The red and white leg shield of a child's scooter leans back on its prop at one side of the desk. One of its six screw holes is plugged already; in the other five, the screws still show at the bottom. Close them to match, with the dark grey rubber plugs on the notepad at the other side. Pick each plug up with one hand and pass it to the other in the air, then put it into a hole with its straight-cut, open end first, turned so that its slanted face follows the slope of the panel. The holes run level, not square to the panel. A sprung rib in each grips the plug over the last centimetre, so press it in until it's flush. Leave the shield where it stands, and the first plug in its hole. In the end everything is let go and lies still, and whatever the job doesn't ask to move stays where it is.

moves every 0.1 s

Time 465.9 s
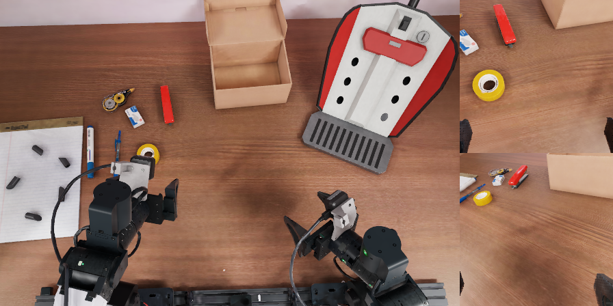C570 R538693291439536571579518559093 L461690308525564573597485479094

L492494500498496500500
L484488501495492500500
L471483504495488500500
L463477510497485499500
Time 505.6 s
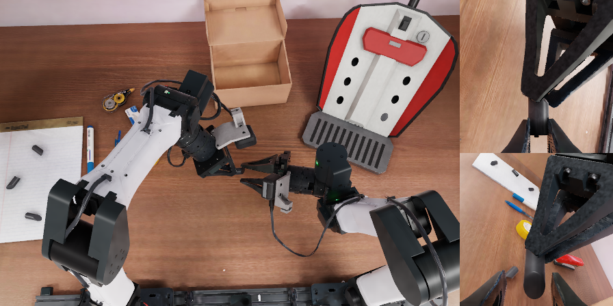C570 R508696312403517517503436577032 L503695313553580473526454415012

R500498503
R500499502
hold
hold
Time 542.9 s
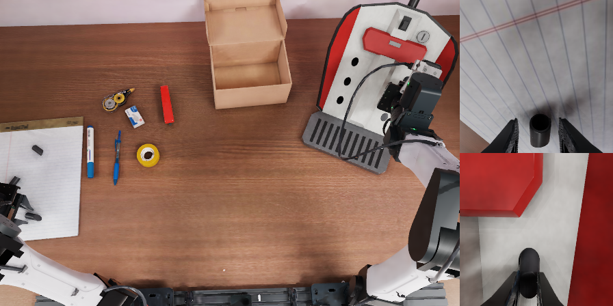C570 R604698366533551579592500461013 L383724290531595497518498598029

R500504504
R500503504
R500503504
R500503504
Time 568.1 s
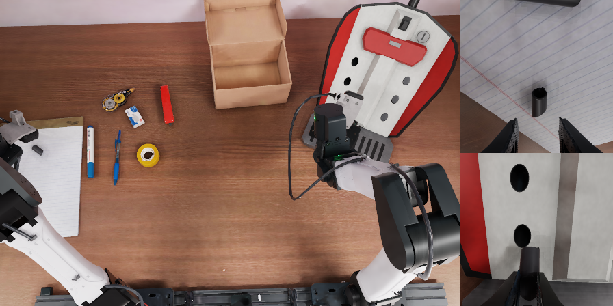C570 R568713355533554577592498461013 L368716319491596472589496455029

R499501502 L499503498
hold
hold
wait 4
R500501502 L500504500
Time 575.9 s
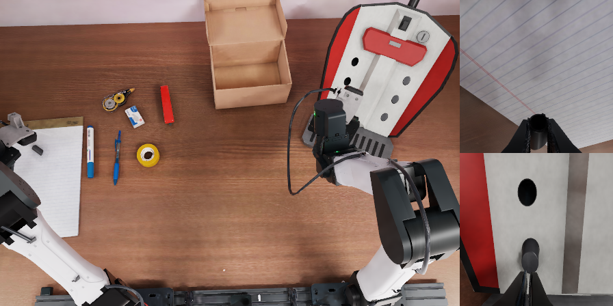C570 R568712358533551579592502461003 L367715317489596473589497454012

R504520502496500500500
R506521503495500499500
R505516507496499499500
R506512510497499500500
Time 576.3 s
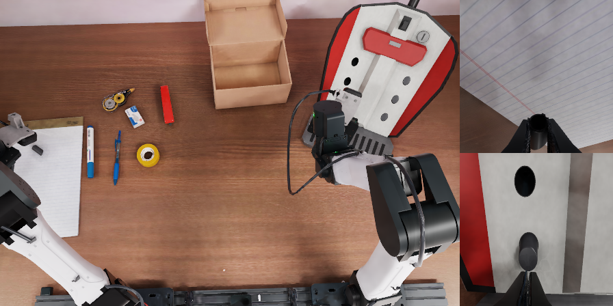C570 R568715358533553578592500460003 L367715317489596472589497454012

R506509512
R503506512
R502506512
R502507513498498499500
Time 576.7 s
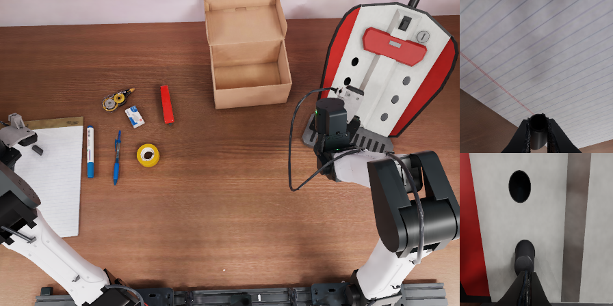C570 R569715360533553578592501460003 L367715317490595472589496454012

R503508513497498499500
R503508512497498499500
R503508510497498499500
R503509509497498499500
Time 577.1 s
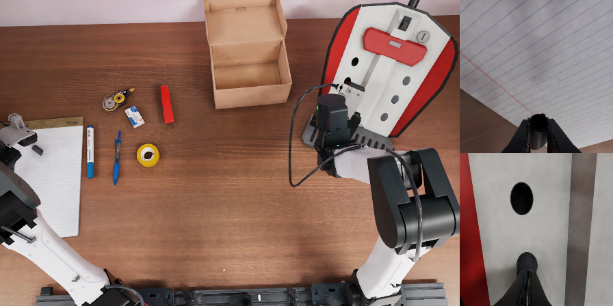C570 R570715362534552578592501460003 L367715317490595472589496454012

R502510507497498499500
R502510507497498499500
R502509506497498500500
R502509506497498500500
R502509506497498500500
R502509506497498500500
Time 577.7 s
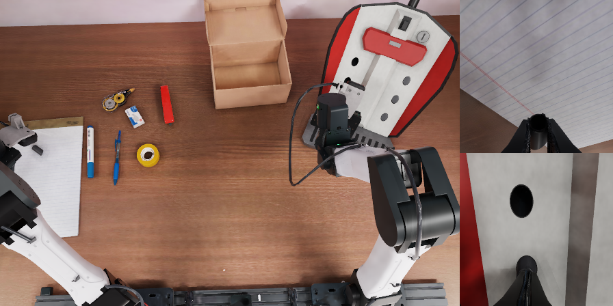C570 R570715363534552578592501460003 L367715317490595472589496454012

R501509505497498499500
R500509501497498499500
R499509498497499500500
R499509497497499500500
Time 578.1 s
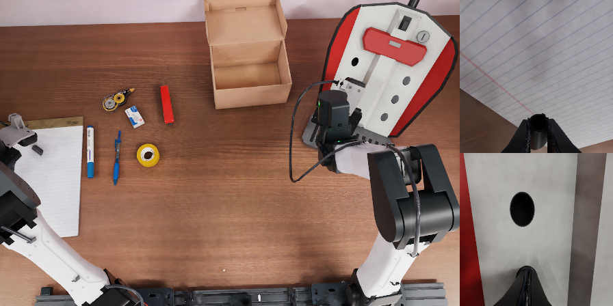C570 R571715365534552579592500460002 L367715317490595472589496454012

R499508497
R499507497
R499507497
R499507497
R499507497
R499507497
R499507497
R499507497
R499507497
R499507497
R497504493 L504492502502499498500
R495502489 L507484502504498497500
R493498483498499500531 L518475507507497495500
R491493478498500501531 L526468513511496494500
R491491481499499501514 L523472514511496496500
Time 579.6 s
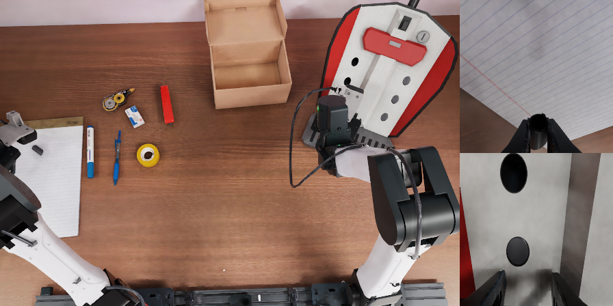C570 R570719359533558575592496462033 L371710317495597476590494456012

R481475484507498503500 L526478514510496495500
R473465482512497504500 L532486514508496493500
R467463478513496505500 L537489514508496491500
R465464479514497506500 L538487515508496491500
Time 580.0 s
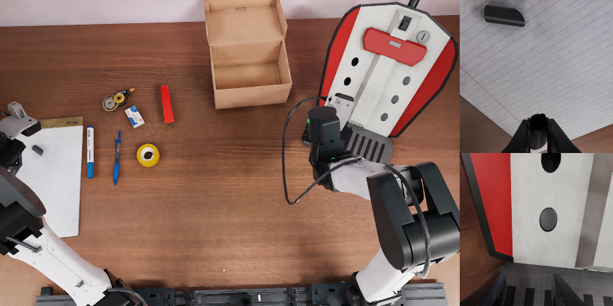C570 R561715353525556579595500469033 L378705319500599483590493458012

R466468480514499506500 L539486514508495491500
R466471480513499506500 L539486515508495491500
R466473480513500506500 L540487514508495490500
R467472481514500506500 L540488514507495490500
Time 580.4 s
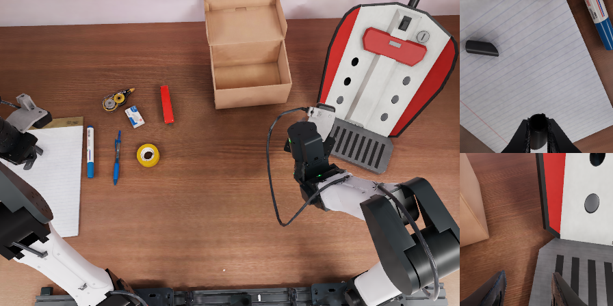C570 R547711347516551585597507478033 L388702323507599490591489459012

R467473481514501506500 L540489513507495489500
R468474480513501506500 L540489513506495489500
R468474481513501507500 L541489513506495489500
R468474482513501507500 L541489514506496489500
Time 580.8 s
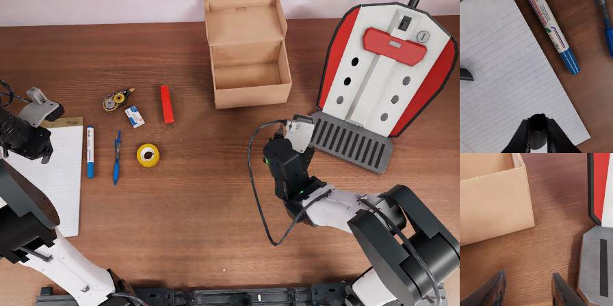C570 R533708341508544589598512486033 L399700326516599495591484461012

R469475482513501507500 L541490513505496488500
R469477482513501507500 L541490513505496488500
R469481482512501507500 L541491512504495488500
R469486481510501506500 L542490513504495487500
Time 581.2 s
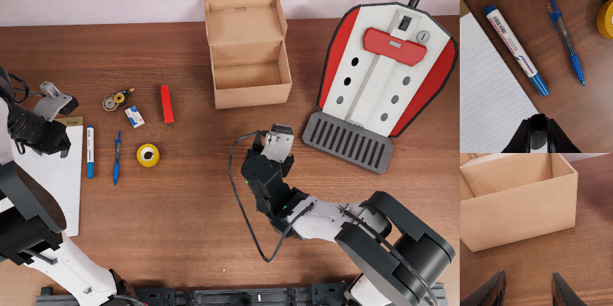C570 R519705336499536593598518494033 L409698329525597499590477462012

R469487482510501506500 L541490513504495487500
R467482485511501507500 L541490513504496487500
R465480487512500508500 L541491512503496487500
R463479488512500509500 L542490512503496487500
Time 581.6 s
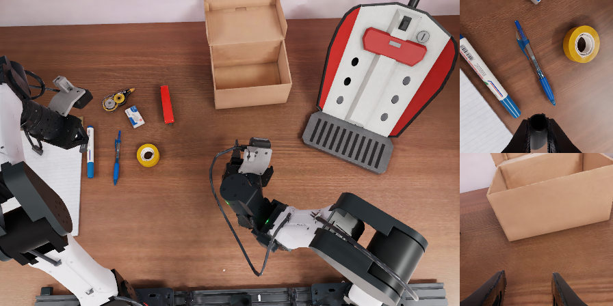C570 R506704331491528596597522502033 L420697331535594502588468464012

R464481487511500508500 L542491512502496487500
R463481488510500507500 L541491513502496486500
R463481488510500507500 L541491514502496486500
R463481488510499506500 L541491514502496486500
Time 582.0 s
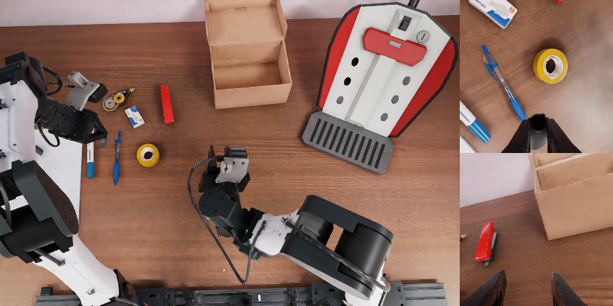C570 R492702327484520597595528510033 L431696334544590503585459465012

R462483489510499505500 L541492513501497486500
R461483491509499505500 L542492512500497486500
R461484492509498505500 L541493512500497486500
R464484498507500504500 L545495513499497484500
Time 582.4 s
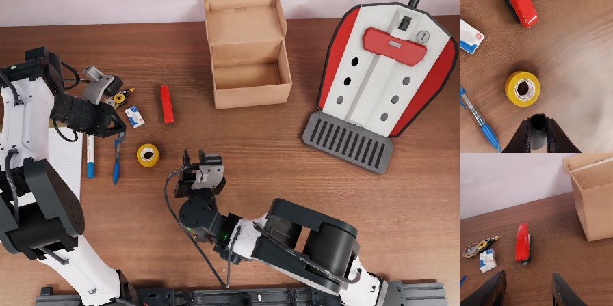C570 R477701325477511597593532518033 L442694337553585505580451466012

R466486504505501502500 L549496513497497483500
R477486505504502502500 L541497510497497485500
R488487505503503502500 L538500509496498486500
R496490504502503502500 L534503509495498487500
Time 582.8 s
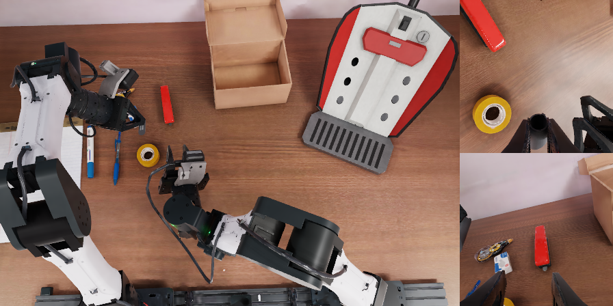C570 R470701328476509597593531520033 L453693340562579506575443466012

R498490505502503503500 L534505509494498487500
R499490505502503503500 L531507508494499488500
R499489504502502503500 L522506506495499491500
R500488504502502503500 L519507505496499493500
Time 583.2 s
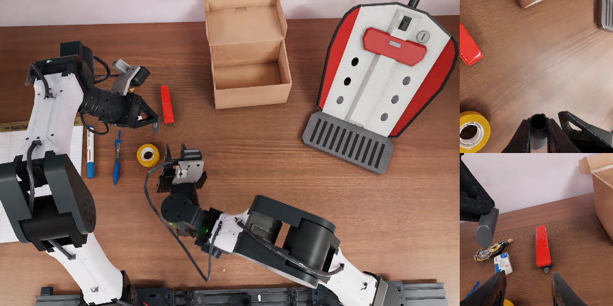C570 R469701329477509597593531520033 L459693342567574504571438468012

R500488504502502503500 L518507505497499495500
R500488504501502503500 L519509504496499495500
R500488504501502503500 L518509502495499495500
R499488503502502504500 L517509503496499496500
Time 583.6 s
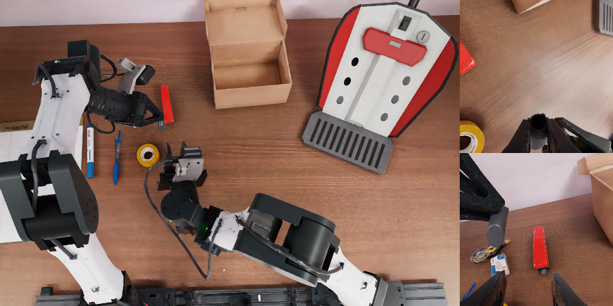C570 R469701330478509597594530519033 L462694343567574505571437468012

R499487503502502504500 L517509503496499496500
R499488503502502504500 L517509502496500496500
R499487502502501504500 L514508501496500496500
R499487501502501504500 L511507501496500496500
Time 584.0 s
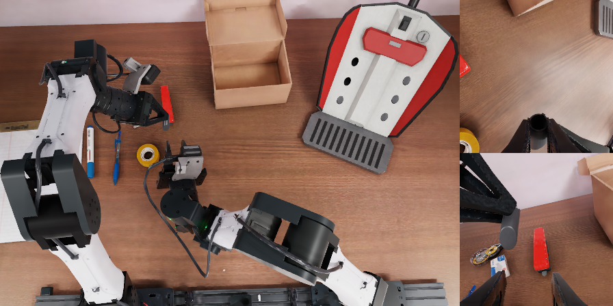C570 R469701331477509597593530519033 L464695343568574505571437468012

R499487500502501504500 L509507500496500496500
R500487500502502504500 L509506501496500496500
R500487500502502504500 L509506501496500496500
R500488500501502503500 L509506501496500496500
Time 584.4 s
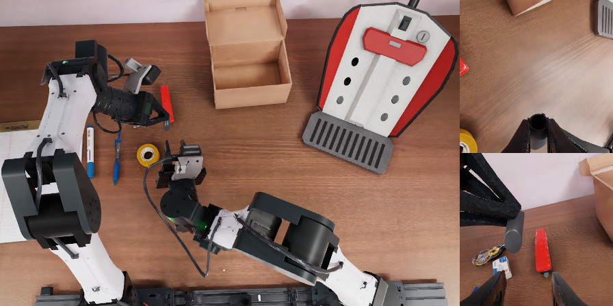C570 R468701331477508597593531519033 L465695343568573504570436469012

R500490500501501503500 L507505501497500497500
R501491500 L505502501
R501492500 L502499501
R501492499
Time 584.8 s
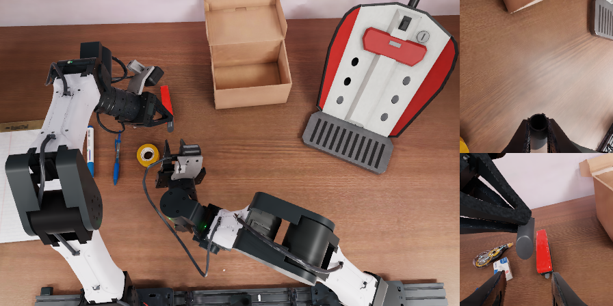C570 R468700331477508597593531519033 L467696343570571502569433471012

R501492500
R501493500
R501494500
R500497500
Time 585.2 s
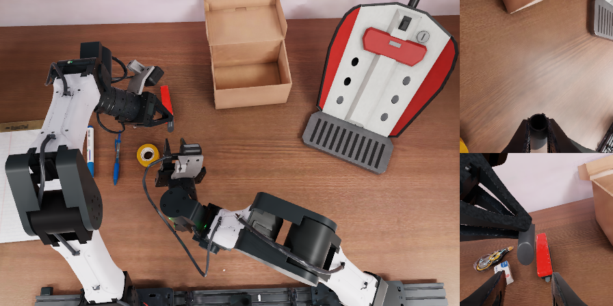C570 R469699331478507597593532519033 L467696343570571502569433471012

hold
hold
hold
R500498502499497504500
R501496504498494508500
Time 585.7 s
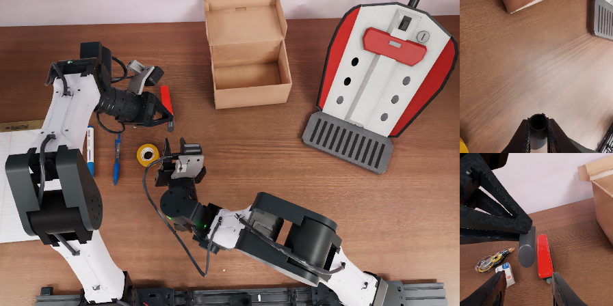C570 R468698331478506597592535519033 L467696343570571502569433471012

R500495504498491511500
R501499505497489512500
R499506505496491506500
R496509505497493502500
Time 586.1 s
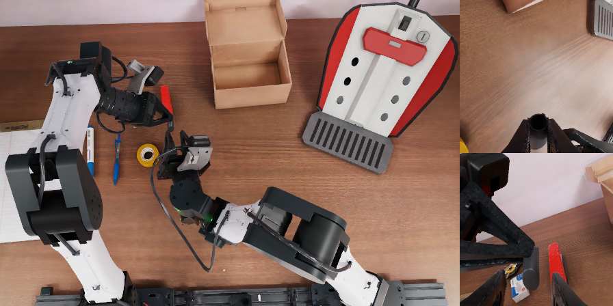C570 R469694334472504596586546523033 L467696343570571502569433471012

R495509505497495500500
R495509504498496498500
R495508506498496498500
R495506508499497498500
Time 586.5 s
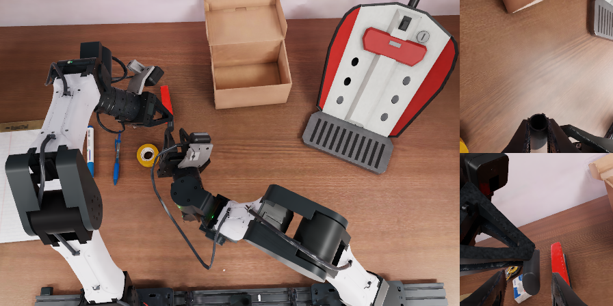C570 R468694335470504595585548524033 L467696343570571502569433471012

R495508506499497498500
R496509504499497498500
R496512501498497497500
R496512501498497497500
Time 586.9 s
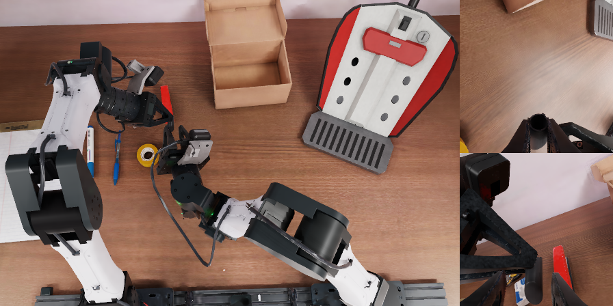C570 R468693336470504595584548525033 L467696343570571502569433471012

R496512501498498497500
R497512501498498497500
R497511501499498497500
R498511501499499497500
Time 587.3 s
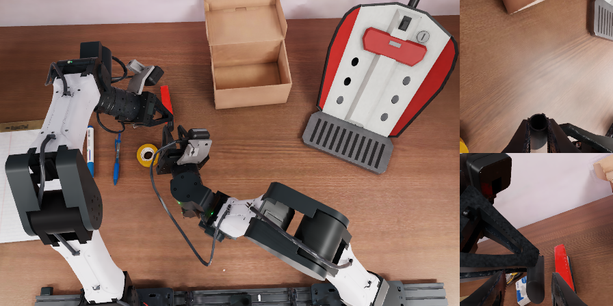C570 R467694337469504595584548526033 L467696343570571503569433471012

R499510500499499497500
R500508500
R500504500
R501503500
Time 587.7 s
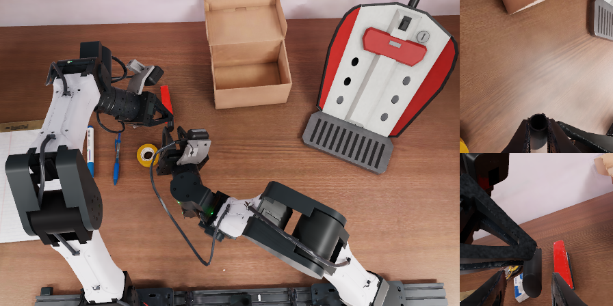C570 R467695337468505595584547526033 L467696343570571503569433471012

R501503500
hold
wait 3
R500501501501503495500
R499502502501505491500
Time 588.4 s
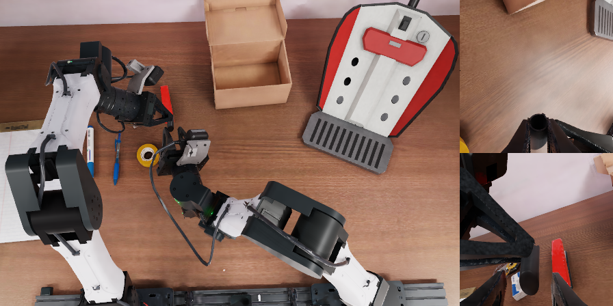C570 R467697337468507595586544526033 L467696343570571503569434471012

R498502503502507488500
R499498503504509488500
R500497502503508491500
R500497498502505494500
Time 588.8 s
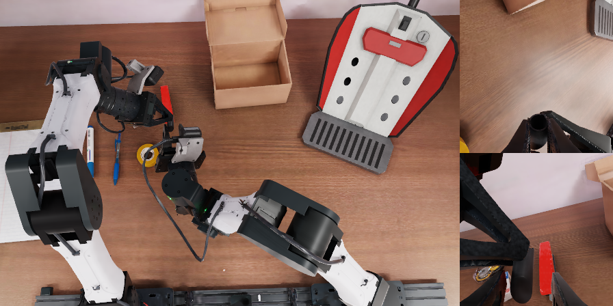C570 R467698339475508596592534521033 L467696343570571503569434471012

R500496496502503498500
R499496496
R498497496
R498496496
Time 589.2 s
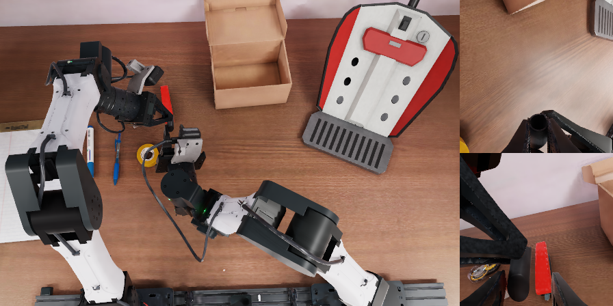C570 R468698339477508597593531520033 L467696343570571503569434471012

R498496497
R499496499
R500498500
hold
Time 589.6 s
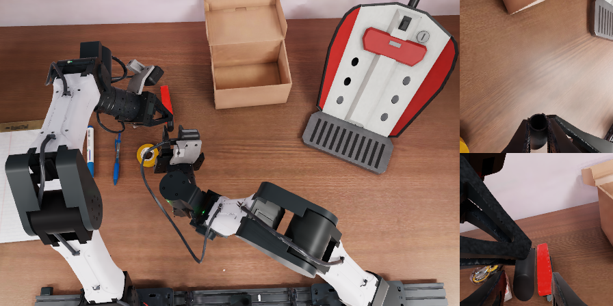C570 R467697338477507597593532519033 L467696343570571503569434471012

hold
hold
hold
R499500500500500500474
R499500500500500500474
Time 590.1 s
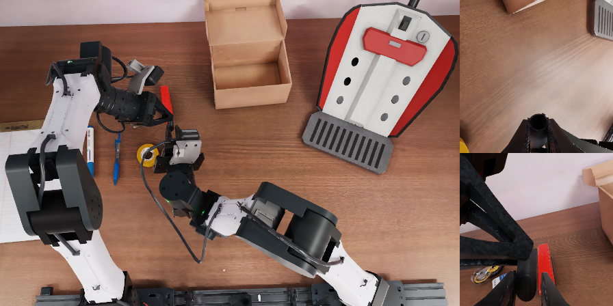C570 R467697338477507597593532520015 L467696343570571503569433471012

R500500500500500500489
R501501501499500500495
R501501501499500500495
R501501500500500500495
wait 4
L499500500500500500523
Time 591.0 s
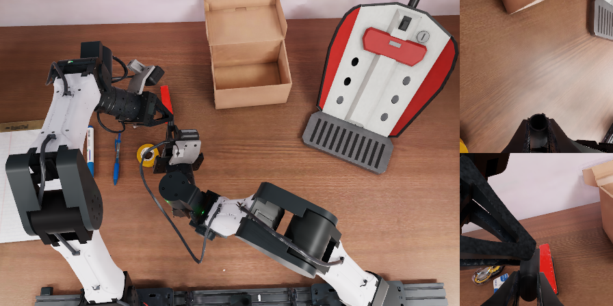C570 R467697338477507597593532520013 L467696343570571502569434471017

L499500500500500500523
L500500500500500500513
hold
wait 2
R502501497 L496496500
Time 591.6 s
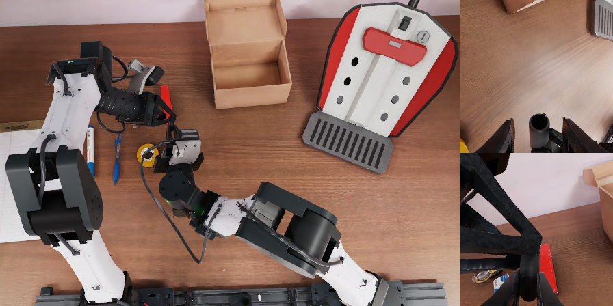C570 R467697338477507597592533520013 L467696343570571503569434471034

R502501494 L491491499
R504500485 L485484498
R505498476 L479479497
R518493479498503499490 L471482499500496502494
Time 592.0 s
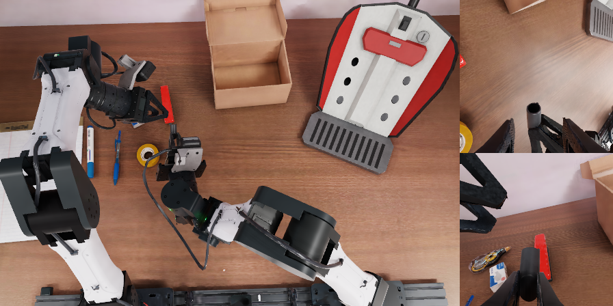C570 R469701334477509597594529520013 L462691343570571503569433473033

R532483488496505500490 L467488499498492505494
R538474497496507502490 L468493497496490506500
R540470503497508505490 L467495496494488507500
R543476509497508504490 L466496496493486508500
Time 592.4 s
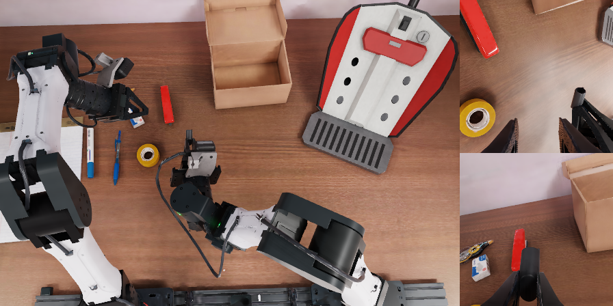C570 R480698331482516597596525514013 L452689343565575507575436483029

R543482511496508503490 L466496496493486508500
R543483511496508502490 L465497496492485508500
R542482511496507503490 L464498495492485508500
R539482511496506503490 L466499495492485508500
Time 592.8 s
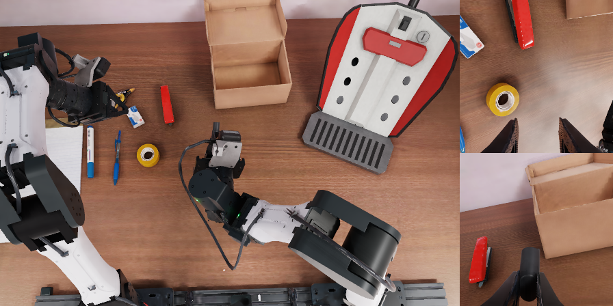C570 R494697335493522597598522502013 L440689342558581511581442498029

R538483511496505503490 L465502495491485508500
R538485511495505503490 L464504495491484508500
R537486511495504502490 L465506495491485507500
R537486512496504502490 L464509495490484507500
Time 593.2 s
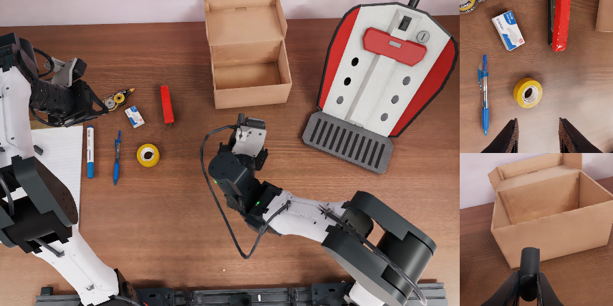C570 R508694339501529596598519493013 L429689342549586514585449515029

R537487512496504502490 L464510495490484507500
R536489511495504501490 L466509494490485507500
R536489511495504501490 L465509494490485507500
R537488512496504501490 L464509494490484507500
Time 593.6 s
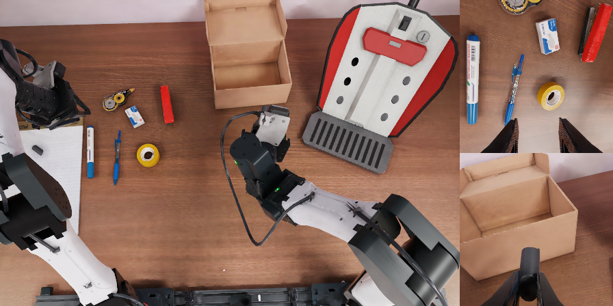C570 R521693344509535593598516485013 L418691341541590514584456531029

R535488512496503501490 L465510494490484507500
R535488512496503500490 L464511493489484507500
R535488513495503499490 L464512493489484508500
R533487513496502499490 L465512493490484508500
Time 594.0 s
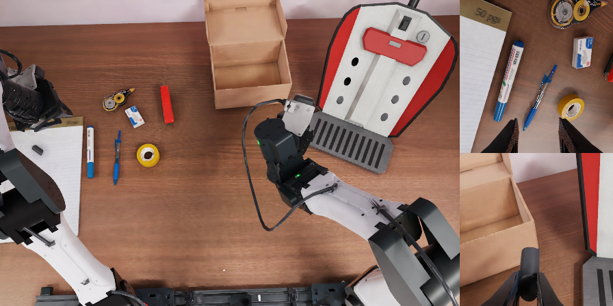C570 R535695348517543589596511476013 L407694340533594513581465547029

R532483517497502500490 L465512492490484508500
R532479519498502500490 L464512492490483508500
R530478520499502500490 L466513492490484507500
R530479520499502500490 L466515491489484507500
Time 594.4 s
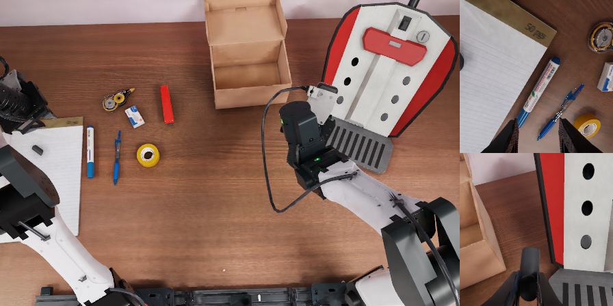C570 R548694352524548584595507469013 L397697340524597510575475561029

R531480521498502499490 L465516491489483508500
R531482521498503499490 L466515491490484508500
R530487522497503498490 L467517491489483508500
R531493524496503497490 L467519490489483508500
